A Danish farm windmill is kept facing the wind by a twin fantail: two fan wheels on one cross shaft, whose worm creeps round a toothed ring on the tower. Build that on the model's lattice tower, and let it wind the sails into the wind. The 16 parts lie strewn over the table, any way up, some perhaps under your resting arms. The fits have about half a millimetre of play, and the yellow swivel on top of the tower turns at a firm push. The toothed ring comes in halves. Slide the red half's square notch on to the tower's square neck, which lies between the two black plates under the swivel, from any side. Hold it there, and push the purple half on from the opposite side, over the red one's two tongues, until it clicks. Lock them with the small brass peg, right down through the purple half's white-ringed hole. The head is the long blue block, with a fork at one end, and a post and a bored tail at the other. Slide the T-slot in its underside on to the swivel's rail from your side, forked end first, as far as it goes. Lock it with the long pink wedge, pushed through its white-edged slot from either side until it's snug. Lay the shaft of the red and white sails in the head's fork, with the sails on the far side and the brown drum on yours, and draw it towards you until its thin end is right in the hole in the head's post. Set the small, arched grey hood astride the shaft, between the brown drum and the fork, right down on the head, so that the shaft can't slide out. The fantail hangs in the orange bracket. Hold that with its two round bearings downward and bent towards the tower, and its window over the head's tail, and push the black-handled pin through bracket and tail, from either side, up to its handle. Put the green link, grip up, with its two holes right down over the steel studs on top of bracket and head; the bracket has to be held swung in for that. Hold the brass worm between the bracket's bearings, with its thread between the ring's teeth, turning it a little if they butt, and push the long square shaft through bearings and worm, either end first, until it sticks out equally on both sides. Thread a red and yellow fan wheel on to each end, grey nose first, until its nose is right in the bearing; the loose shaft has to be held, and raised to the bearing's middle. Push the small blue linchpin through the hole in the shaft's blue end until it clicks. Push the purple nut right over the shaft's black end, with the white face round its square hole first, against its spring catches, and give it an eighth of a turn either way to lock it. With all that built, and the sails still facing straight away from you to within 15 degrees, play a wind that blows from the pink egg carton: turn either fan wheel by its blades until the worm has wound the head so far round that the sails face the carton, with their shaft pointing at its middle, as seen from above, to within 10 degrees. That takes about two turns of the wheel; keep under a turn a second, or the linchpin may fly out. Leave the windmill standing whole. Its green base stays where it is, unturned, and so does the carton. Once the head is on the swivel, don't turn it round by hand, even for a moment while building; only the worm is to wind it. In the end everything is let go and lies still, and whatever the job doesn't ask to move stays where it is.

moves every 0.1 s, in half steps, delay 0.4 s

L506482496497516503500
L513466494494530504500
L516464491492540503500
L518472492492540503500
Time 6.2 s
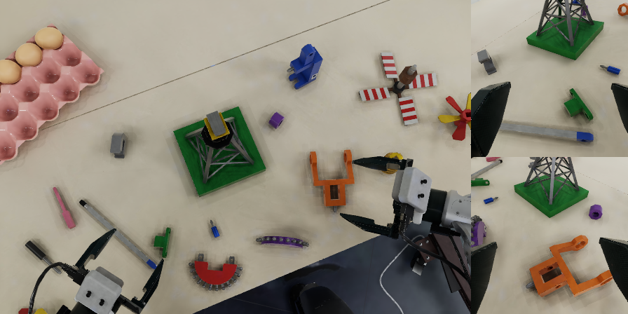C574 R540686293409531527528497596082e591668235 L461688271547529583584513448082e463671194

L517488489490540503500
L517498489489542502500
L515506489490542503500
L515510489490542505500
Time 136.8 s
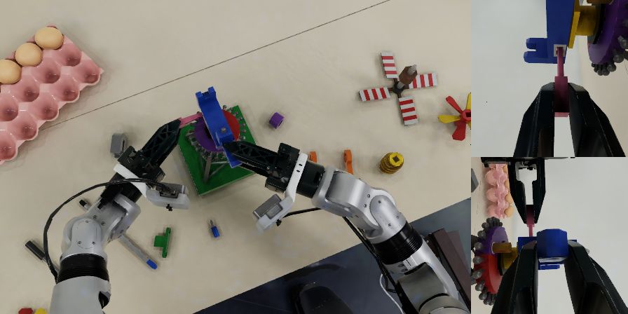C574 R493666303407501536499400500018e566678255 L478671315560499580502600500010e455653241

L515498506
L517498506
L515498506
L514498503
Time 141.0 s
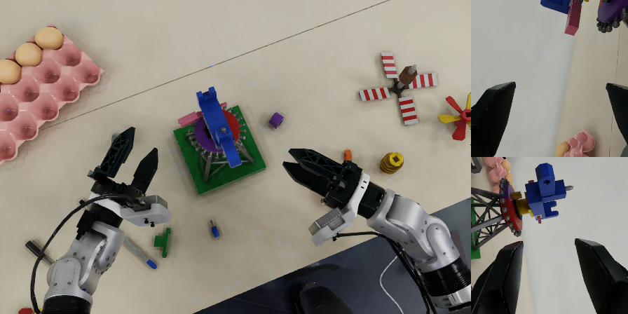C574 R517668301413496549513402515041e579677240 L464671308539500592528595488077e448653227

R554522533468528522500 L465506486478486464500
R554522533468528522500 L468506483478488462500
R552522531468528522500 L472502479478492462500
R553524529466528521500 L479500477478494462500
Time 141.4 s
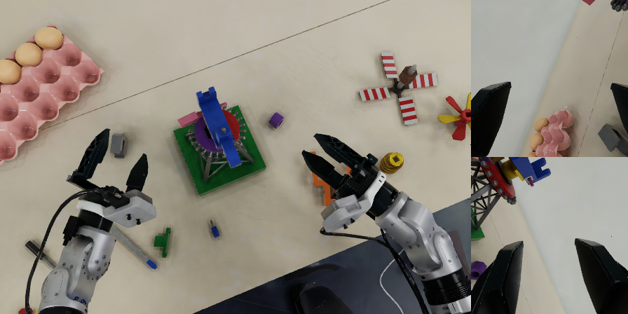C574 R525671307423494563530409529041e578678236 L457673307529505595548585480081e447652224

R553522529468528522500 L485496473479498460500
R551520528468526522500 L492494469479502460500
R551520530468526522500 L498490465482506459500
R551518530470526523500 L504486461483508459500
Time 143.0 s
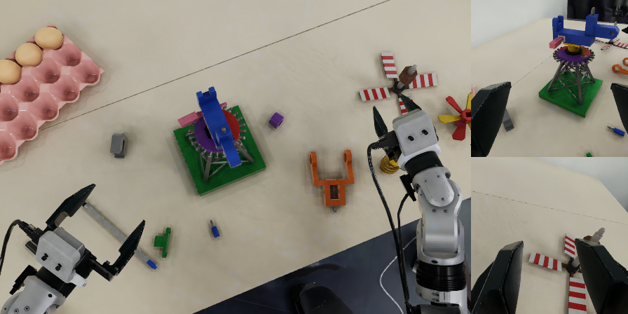C574 R559683329474527593591474533041e570681243 L460663282559511580581504441081e443637207

R535522515476518512500 L496502499
R524516509484512509500 L496502499
R515514510490506505500 L496502499
R510510514495504502500 L497502497
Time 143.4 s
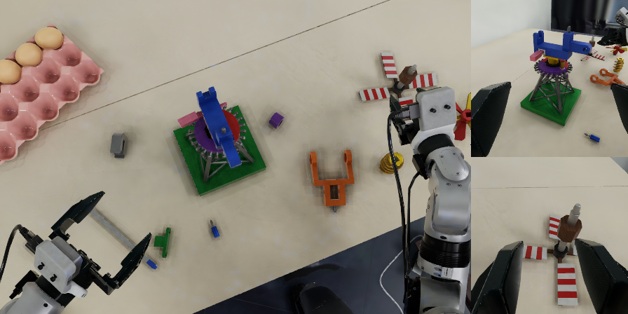C574 R568686334484540590597491521041e569679251 L462659279565506576576500435081e443635205

R507508515
R506504517498502499500
R508504518496502499500
R508504518
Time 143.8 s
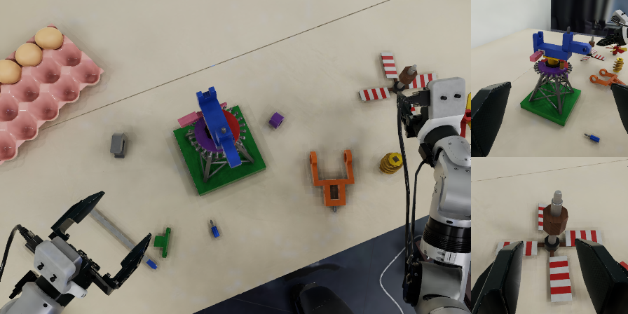C574 R571690336487548587599499515041e568677256 L462659279565506576576500435081e443635205

R506504513498502499500
R503500508
R504494506
R503494503
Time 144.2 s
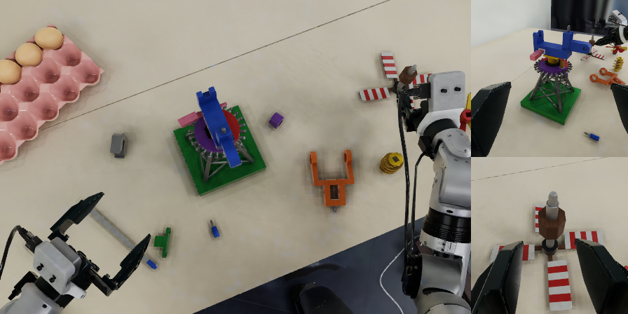C574 R572691338488550586599501513041e568676258 L462659278565507576576500435081e443635205

R503494503
R503492503
R501494503
R499496502
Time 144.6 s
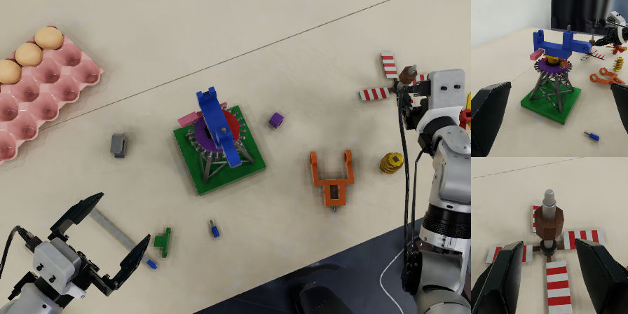C574 R572692339488550586599502512041e568675259 L462659278564507576576500435081e443635205

hold
hold
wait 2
R499504513
R498508521501500498500
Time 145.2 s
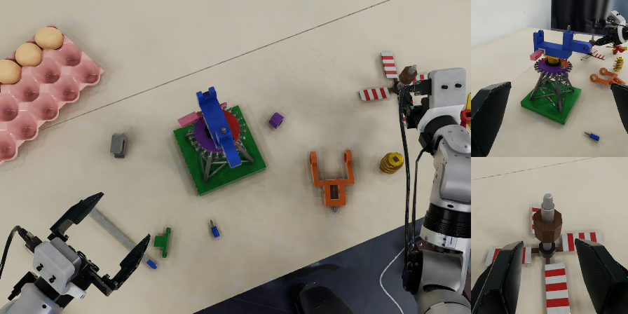C574 R572692339488550586599501513041e568675259 L462659278564507576576500435081e443635205

R498516523
R499516513
R500514511
R502512511
R501512513
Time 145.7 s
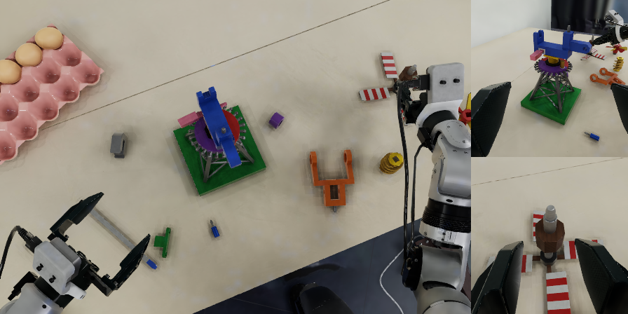C574 R572691342488549586599501513041e568674261 L462659278564507576576500435081e443635205

R499512513
R500512511
R501510509
R500508504
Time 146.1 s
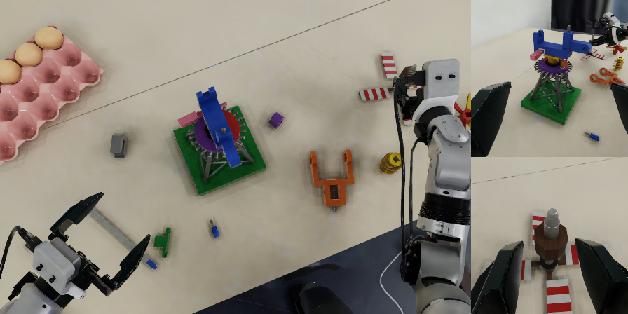C574 R572693344488549586599501513041e567673263 L462659278564507576576500435081e443635205

R499504502
R500502500500500500460
R500502500500500500460
R500502500500500500474
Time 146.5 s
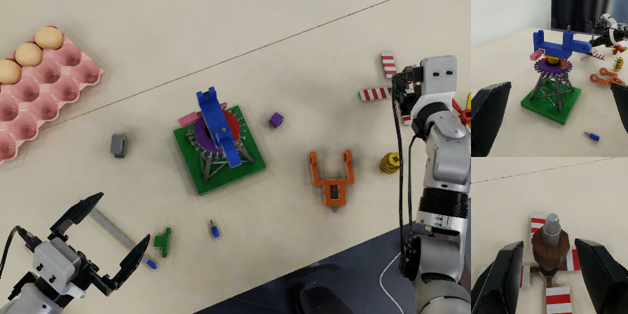C574 R571695346489550586599500513041e567672264 L462659278564507576576500435081e443635205

R500504500498500499478
R500504500498500499478
R500504500500500500478
hold
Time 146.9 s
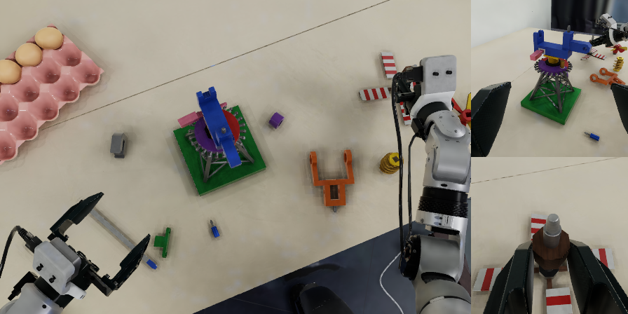C574 R571695346489549586599500513024e567672264 L462659278564507576576500435081e443635205

hold
hold
hold
R501476498
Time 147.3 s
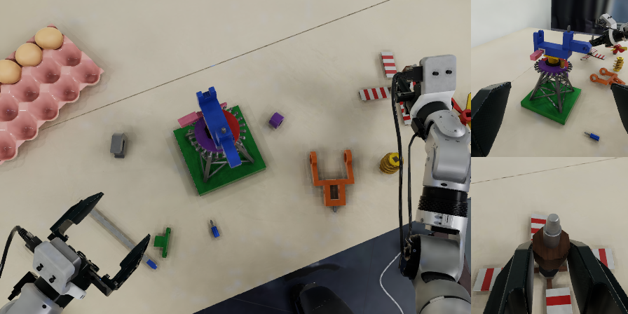C574 R571695347489549586599500513024e567672264 L462659278564507576576500435081e443635205

R499452497
R469424508506488496490
R439406520516476491490
R415412525524466488490
R407424524524464488490
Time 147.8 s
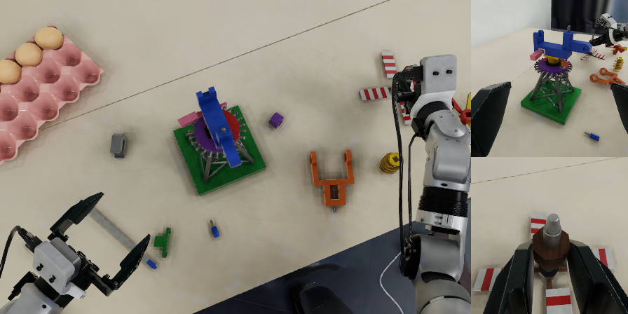C574 R572693346490551586599500512024e567671265 L462659278564507576576500435081e443635205

R409432519525464486490
R411434515527464485490
R416442506526464482490
R418444501525464484490
